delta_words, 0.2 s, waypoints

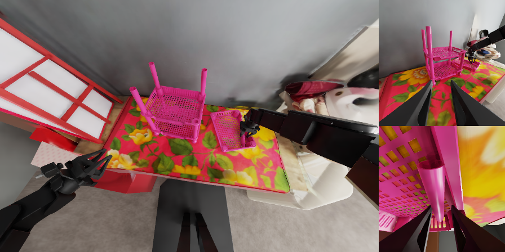R 363 636 304, -5 94 -32, 98 -1 -17, 38. L -310 391 109, 61 5 79, 79 0 -61, 36. Base. Camera 671, 0 86 51, 100 0 0

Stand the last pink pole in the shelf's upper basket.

R down 1 open 2 L right 0 close 1
